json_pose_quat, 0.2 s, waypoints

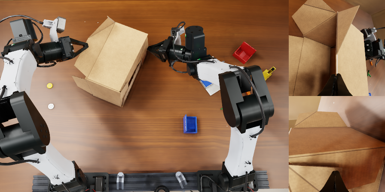R 472 -3 97, 38 85 -37, -18 -32 -93, 0. L 440 223 182, 42 -78 -46, -25 -59 77, 3. Camera 32 32 908, 30 -1 -95, -2 -100 0
{"right": {"position": [0.472, -0.003, 0.097], "rotation": [0.553, -0.805, 0.187, -0.108], "gripper": 0.000}, "left": {"position": [0.440, 0.223, 0.182], "rotation": [0.453, 0.855, -0.013, 0.255], "gripper": 0.003}}

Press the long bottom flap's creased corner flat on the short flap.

{"right": {"position": [0.475, 0.003, 0.102], "rotation": [0.559, -0.801, 0.179, -0.118]}, "left": {"position": [0.440, 0.226, 0.171], "rotation": [0.433, 0.867, -0.010, 0.245], "gripper": 0.000}}
